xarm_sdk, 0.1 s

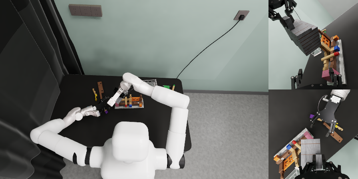R 450 106 294, 16 33 -93, 47 81 37, 14. L 457 184 161, 52 -85 -11, -63 -30 -71, 70. Camera -137 -11 1309, 53 0 -85, 3 -100 3
right.set_servo_cartesian([449.7, 106.2, 293.8, 158.6, -1.1, 150.4])
right.set_gripper_position(168)
left.set_servo_cartesian([456.6, 183.7, 160.6, -98.7, -43.8, -142.4])
left.set_gripper_position(835)

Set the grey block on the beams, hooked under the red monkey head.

right.set_servo_cartesian([465.0, 130.8, 286.9, 158.7, -5.7, 142.4])
right.set_gripper_position(0)
left.set_servo_cartesian([454.5, 197.9, 156.9, -101.9, -50.9, -134.4])
left.set_gripper_position(850)
